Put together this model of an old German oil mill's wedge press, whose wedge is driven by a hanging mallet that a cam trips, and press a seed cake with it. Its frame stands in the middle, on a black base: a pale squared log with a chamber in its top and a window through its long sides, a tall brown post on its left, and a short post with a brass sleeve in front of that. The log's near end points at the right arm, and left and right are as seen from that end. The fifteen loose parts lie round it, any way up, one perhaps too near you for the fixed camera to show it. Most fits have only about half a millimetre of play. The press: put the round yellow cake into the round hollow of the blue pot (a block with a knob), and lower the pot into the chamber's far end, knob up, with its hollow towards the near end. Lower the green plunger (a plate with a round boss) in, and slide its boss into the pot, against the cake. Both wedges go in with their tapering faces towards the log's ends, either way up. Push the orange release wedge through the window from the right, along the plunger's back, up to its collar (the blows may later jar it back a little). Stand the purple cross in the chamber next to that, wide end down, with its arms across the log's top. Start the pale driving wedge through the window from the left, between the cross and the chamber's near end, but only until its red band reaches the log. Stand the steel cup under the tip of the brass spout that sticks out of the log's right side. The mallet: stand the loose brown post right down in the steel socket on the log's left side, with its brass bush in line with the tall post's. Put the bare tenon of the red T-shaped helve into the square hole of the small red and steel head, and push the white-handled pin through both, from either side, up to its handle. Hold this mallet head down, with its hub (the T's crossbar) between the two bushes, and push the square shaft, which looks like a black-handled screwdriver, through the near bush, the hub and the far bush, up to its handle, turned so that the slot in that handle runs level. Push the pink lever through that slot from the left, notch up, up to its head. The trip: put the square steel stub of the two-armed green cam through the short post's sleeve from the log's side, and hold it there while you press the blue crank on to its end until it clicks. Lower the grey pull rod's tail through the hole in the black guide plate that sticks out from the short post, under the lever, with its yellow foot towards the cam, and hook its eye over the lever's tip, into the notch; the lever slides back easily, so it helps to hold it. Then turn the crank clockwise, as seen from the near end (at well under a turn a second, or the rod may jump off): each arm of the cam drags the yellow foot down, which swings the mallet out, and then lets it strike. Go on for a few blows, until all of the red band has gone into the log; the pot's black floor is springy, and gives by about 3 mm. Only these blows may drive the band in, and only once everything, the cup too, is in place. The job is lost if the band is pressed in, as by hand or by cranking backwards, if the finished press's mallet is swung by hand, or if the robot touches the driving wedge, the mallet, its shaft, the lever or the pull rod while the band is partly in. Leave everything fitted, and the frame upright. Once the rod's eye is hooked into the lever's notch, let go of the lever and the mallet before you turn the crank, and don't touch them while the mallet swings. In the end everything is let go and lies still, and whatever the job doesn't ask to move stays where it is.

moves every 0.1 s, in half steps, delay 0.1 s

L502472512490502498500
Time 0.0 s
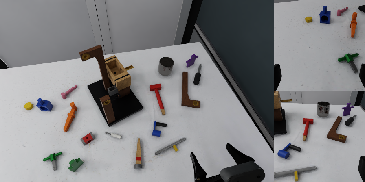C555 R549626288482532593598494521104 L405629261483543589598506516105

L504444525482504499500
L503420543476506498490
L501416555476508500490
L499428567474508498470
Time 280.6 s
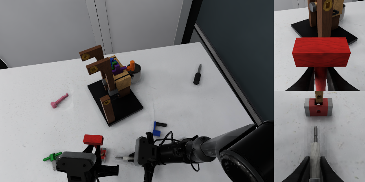C555 R490661287424564509510499599011 L466630292504539592600499496015

L504508499
L502504500
hold
hold
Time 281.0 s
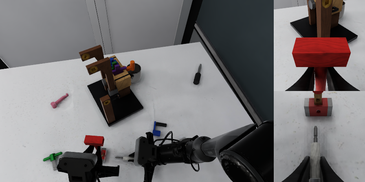C555 R490661287424564509510499599011 L466631292504540592600500495015

hold
R494500501 L500502500
R489502502 L498504500502502498490
R483502503 L498506498505504497490
R481502507 L496508497505504495490
R480502509 L496510497
R480504511 L496512499
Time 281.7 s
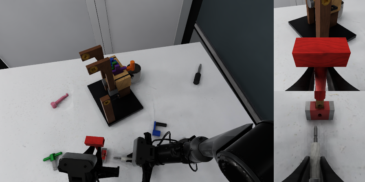C555 R488661287423563508509498600011 L467633292507539592600498494015

R482504509 L496512499
R482504509 L494512499
R482504509 L494508501
R482506511 L494504501
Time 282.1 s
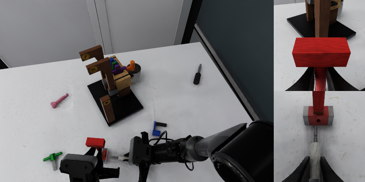C555 R486661287423563508509498600011 L467636292507540592600497494015

R480506511 L494502501
R480504509 L494502501
R486504508 L494500499
R493502507 L492500499
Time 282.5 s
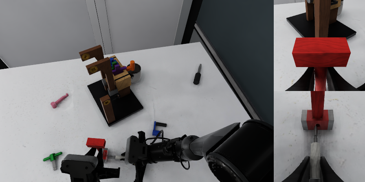C555 R483662288423563508509498600011 L467636292507539592600497494015

R495502505 L492500499
R497502506 L492500499
R497502506 L492500499
R497500506 L492500499
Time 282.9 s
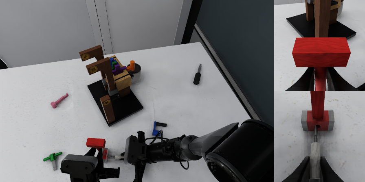C555 R483662288423564508509498600011 L467636292507539592600496494015

R497500504 L494500499
hold
hold
hold
